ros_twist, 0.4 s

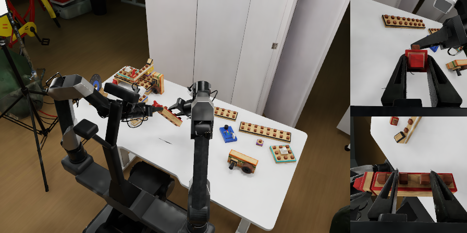R 351 -13 160, -4 79 -61, 37 -56 -75, 45. L 289 39 204, 86 -39 -32, -22 -86 46, 31. Camera -457 -517 1042, 61 38 -69, 53 -85 0

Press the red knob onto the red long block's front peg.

right_twist: {linear: {x: 0.000, y: -0.001, z: -0.001}, angular: {x: 0.00, y: -0.01, z: 0.00}}
right_gripper: {position: 0.000}
left_twist: {linear: {x: 0.001, y: 0.001, z: 0.001}, angular: {x: -0.04, y: 0.05, z: -0.04}}
left_gripper: {position: 0.000}
